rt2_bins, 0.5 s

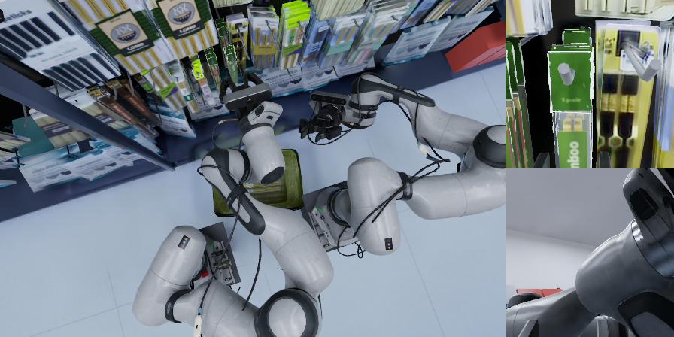R 240 -204 719, -36 68 64, 58 70 -42, 43. L 493 -47 753, 98 0 -21, 0 -100 0, 36. Camera 98 29 1514, 13 -5 -99, -31 -95 1

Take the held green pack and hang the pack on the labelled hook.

0 128 128 128 128 128 128 134 98 128 130 128 152 128 153
